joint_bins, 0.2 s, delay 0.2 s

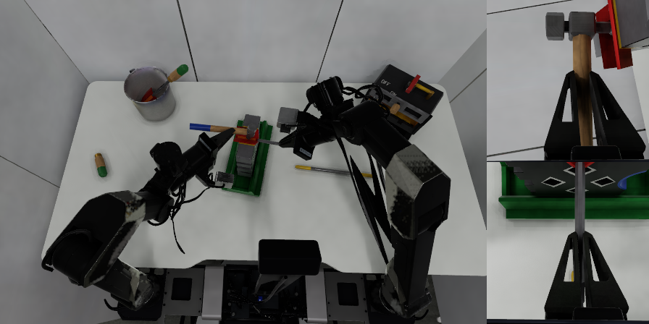R joints 29 122 -112 52 30 -44, 353 -39 135, 11 63 -77, 99 -17 0, 8. L joints -26 99 -32 -62 -19 99, 360 97 173, 71 -70 -10, 2 16 -99, 15. Camera 8 42 824, 39 3 -92, 3 -100 -2

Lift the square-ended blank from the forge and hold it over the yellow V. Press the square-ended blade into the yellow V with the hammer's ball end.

128 128 128 128 128 128 0 131 116 110 159 127 124 0
